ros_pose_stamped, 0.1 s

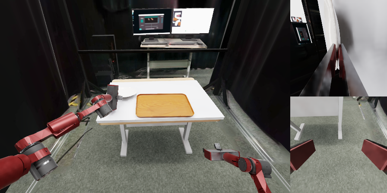R 621 -422 -191, 72 1 -69, 0 -100 -1, 92. L 909 181 44, 84 -21 -50, -48 12 -87, 5. Base. Camera 89 0 588, 83 -1 -56, -2 -100 -1
right_pose: {position: {x: 0.6209, y: -0.4217, z: -0.1905}, orientation: {x: -0.919, y: 0.002, z: -0.394, w: 0.005}}
right_gripper: {position: 0.0919}
left_pose: {position: {x: 0.9094, y: 0.1810, z: 0.0442}, orientation: {x: -0.532, y: 0.683, z: -0.394, w: 0.309}}
left_gripper: {position: 0.0046}
base: {forward: 0.0000, left: 0.0000, turn_left: 0.000}

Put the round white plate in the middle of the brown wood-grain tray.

right_pose: {position: {x: 0.6209, y: -0.4214, z: -0.1905}, orientation: {x: -0.919, y: 0.002, z: -0.394, w: 0.006}}
left_pose: {position: {x: 0.9080, y: 0.1797, z: 0.0482}, orientation: {x: -0.535, y: 0.683, z: -0.392, w: 0.306}}
left_gripper: {position: 0.0000}
base: {forward: -0.0001, left: 0.0001, turn_left: 0.000}
